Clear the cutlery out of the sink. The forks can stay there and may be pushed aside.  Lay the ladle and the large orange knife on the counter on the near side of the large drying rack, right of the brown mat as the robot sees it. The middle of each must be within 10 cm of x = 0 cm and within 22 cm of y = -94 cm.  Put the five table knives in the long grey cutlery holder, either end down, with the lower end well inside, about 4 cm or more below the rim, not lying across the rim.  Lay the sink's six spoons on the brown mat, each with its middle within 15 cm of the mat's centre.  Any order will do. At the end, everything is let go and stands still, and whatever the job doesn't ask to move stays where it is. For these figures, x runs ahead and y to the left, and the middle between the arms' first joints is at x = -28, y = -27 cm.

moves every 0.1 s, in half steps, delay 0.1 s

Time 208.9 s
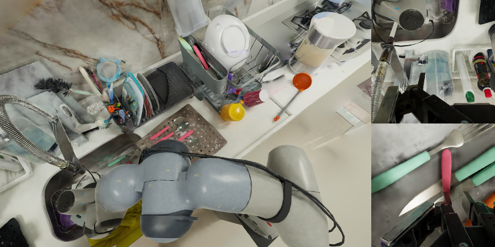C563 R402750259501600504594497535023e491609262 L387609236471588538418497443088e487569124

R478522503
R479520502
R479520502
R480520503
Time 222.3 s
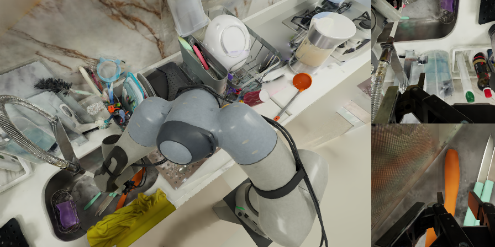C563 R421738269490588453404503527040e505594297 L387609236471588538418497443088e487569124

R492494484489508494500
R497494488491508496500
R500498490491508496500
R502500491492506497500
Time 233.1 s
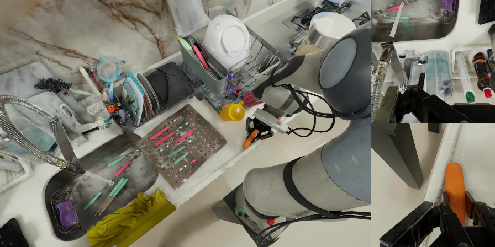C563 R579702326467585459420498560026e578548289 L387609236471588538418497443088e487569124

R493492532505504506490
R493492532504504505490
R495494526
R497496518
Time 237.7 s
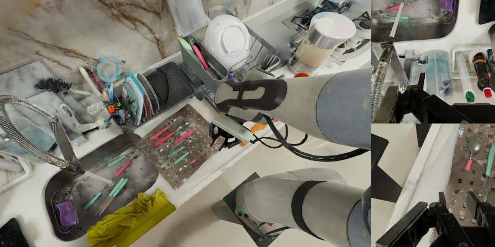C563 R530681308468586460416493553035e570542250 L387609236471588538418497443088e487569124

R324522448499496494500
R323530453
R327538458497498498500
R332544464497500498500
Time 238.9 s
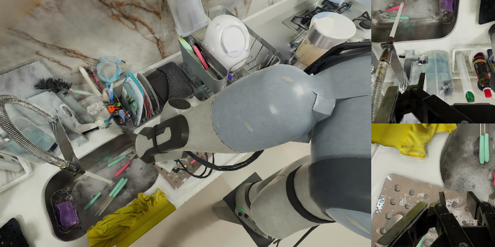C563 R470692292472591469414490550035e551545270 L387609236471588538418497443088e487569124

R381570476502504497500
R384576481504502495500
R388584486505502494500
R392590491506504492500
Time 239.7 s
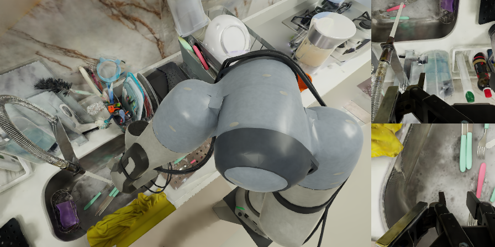C563 R443708289475595482415488552035e526559280 L387609236471588538418497443088e487569124

R396650512519506482500
R402656514518506479500
R423640513514506481500
R445622514509504482500
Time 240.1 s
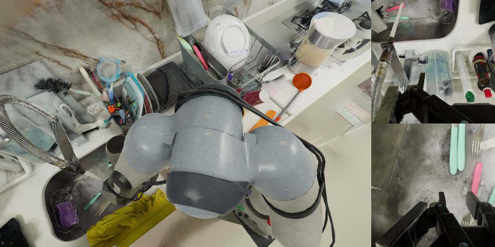C563 R429723289482598492416489554035e510572274 L387609236471588538418497443088e487569124

R469590514504502485500
R486562515501500488500
R498542513500500490500
R506532509499500492500
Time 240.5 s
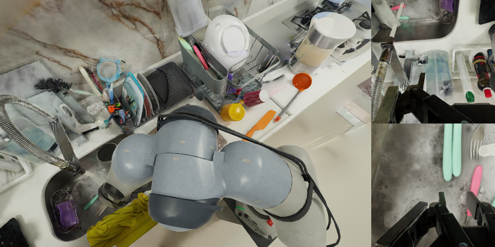C563 R423733290486599496417490555035e502582269 L387609236471588538418497443088e487569124

R508532503499500492500
R509534502499500492500
R508532503499500494500
R504526505
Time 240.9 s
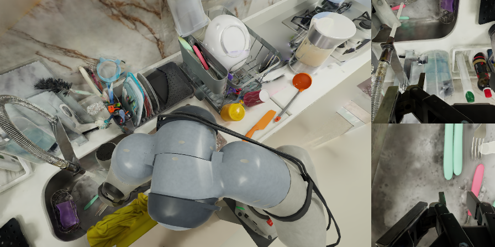C563 R423734290488599495416493555035e501583270 L387609236471588538418497443088e487569124

R499518504
R498506503
R496498502
R498494499
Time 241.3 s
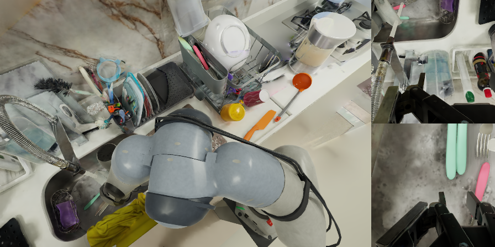C563 R424738291489599496416494554035e500586270 L387609236471588538418497443088e487569124

R501492498
R504494495
R504494495
R504494495
R504494495
R502494497
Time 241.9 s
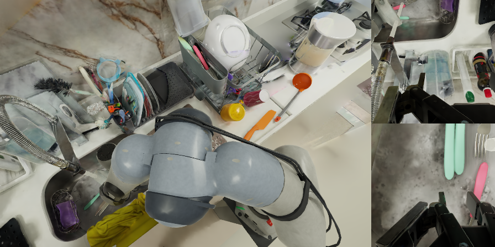C563 R423738291489599495417493555035e500586270 L387609236471588538418497443088e487569124

R504494498
R504494498
R504494498
R506496499
R506498499
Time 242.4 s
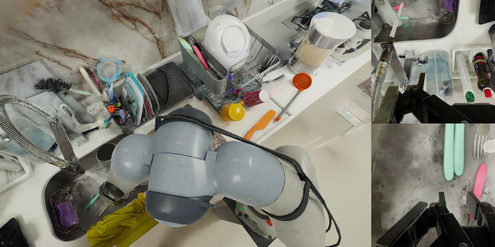C563 R423737291489599495417493555035e500586271 L387609236471588538418497443088e487569124

R506498499
R504500501
hold
hold
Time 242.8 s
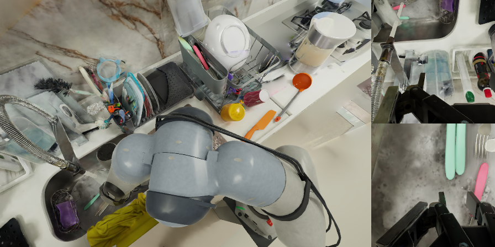C563 R424737291489599495417494555035e500585271 L387609236471588538418497443088e487569124

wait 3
R494528501500500500490
R492554501500500500490
R490574500500500500491
R484592501
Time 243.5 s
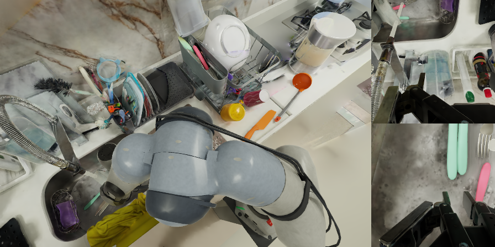C563 R425738290490599495417494555025e500586271 L387609236471588538418497443088e487569124

R478588503
R474578505
R472564507
R472554507
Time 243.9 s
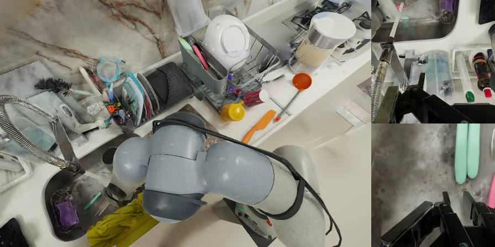C563 R425747290491599495417495555025e497593272 L387609236471588538418497443088e487569124

R474542505
R476532505
R480526507
R481524506
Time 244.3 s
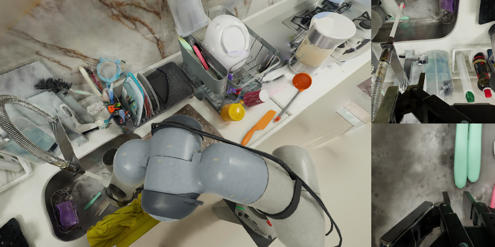C563 R424750290491599495417495555025e496596272 L387609236471588538418497443088e487569124

R478524499
R474524491
R473524482
R473520480
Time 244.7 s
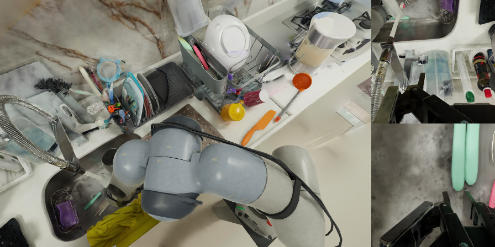C563 R423751289490599494416495555025e495597272 L387609236471588538418497443088e487569124

R474518478
R475518476
R480518483
R486518489
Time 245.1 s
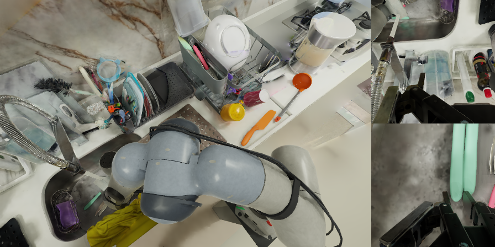C563 R420751286489599494416494554025e495598271 L387609236471588538418497443088e487569124

R491518496
R493516500
R493516500
R493514500
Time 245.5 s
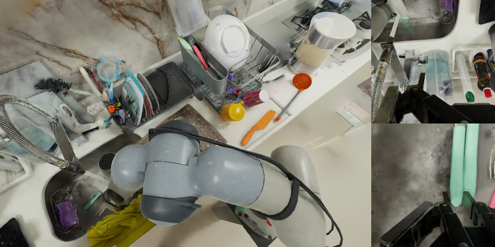C563 R419752285489599494416494554025e494599270 L387609236471588538418497443088e487569124

R496510499
R498508499
R503508500
R504506501
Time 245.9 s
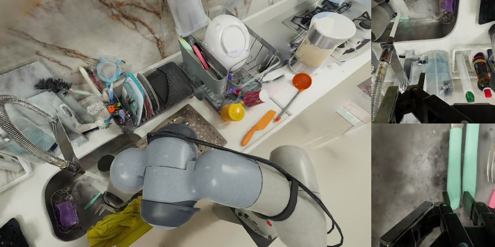C563 R418753285489599495416493554025e494600269 L387609236471588538418497443088e487569124

R506506499
R506506499
R506506499
R506506499
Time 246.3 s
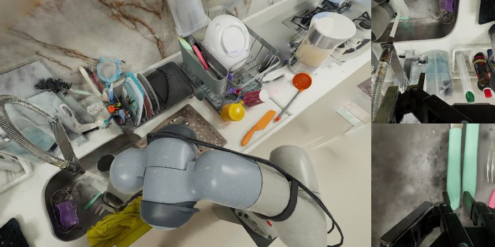C563 R418753285489599495417493555025e494600268 L387609236471588538418497443088e487569124

R506506499
R506506499
R506506499
R510498507501498496500
R515488514500498493500
R524488525498498489500
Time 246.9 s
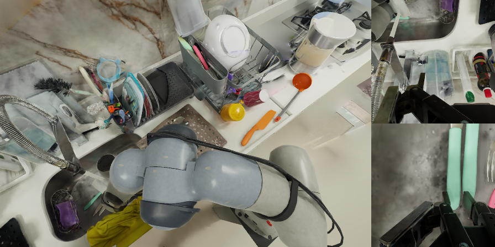C563 R418753285489599495417494555025e494600268 L387609236471588538418497443088e487569124

R529490534498500486500
R526494529498500489500
R513496522499498494500
R500498510
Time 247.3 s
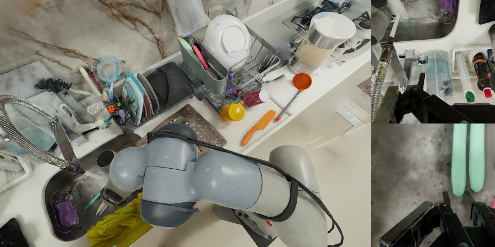C563 R422754289496600495417500556025e494601269 L387609236471588538418497443088e487569124

R493500502
R500500500500500500500
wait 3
R495498504500496500500
R489496504499494502500
R488496503499494502500
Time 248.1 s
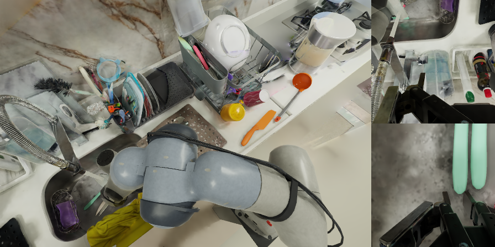C563 R423754290497600494417501556025e494601269 L387609236471588538418497443088e487569124

R487496500500494503500
R485496496500494503500
R484496491500494503500
R480496483500494503500
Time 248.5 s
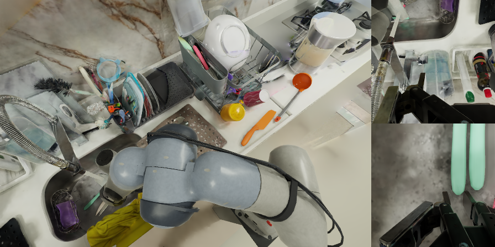C563 R422754289497600494417501556025e494601269 L387609236471588538418497443088e487569124

R477496478500494503500
R500500500500500500500
R500500500
R503500502
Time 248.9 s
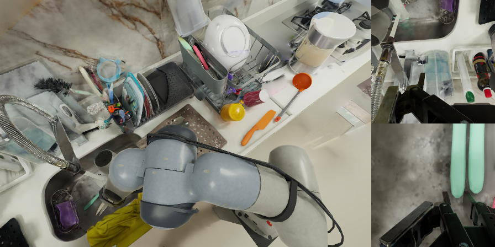C563 R421754289497600494417501555025e493602268 L387609236471588538418497443088e487569124

R503500502
R503496502
R503492502
R510492500
R515492496
R520490493
R527490488
R527490488
R527490488
R521488488
R515486486498504499500
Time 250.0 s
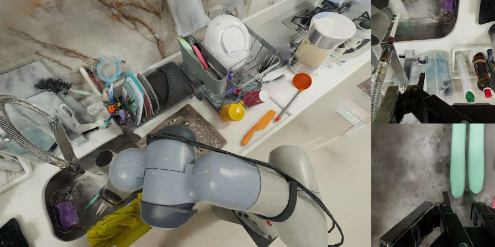C563 R421754289497600494417501556025e493602268 L387609236471588538418497443088e487569124

R510484480498506499500
R505484474498508499500
R500484470500510497500
R497484468500510497500
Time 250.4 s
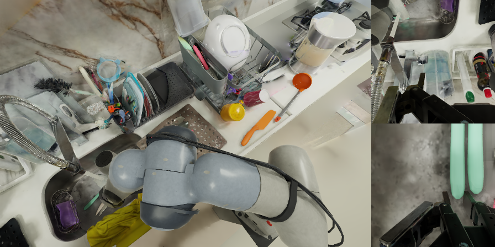C563 R421754288497600494419501558025e493602267 L387609236471588538418497443088e487569124

R496484472500506500500
R496484479
R498486489
R498486496
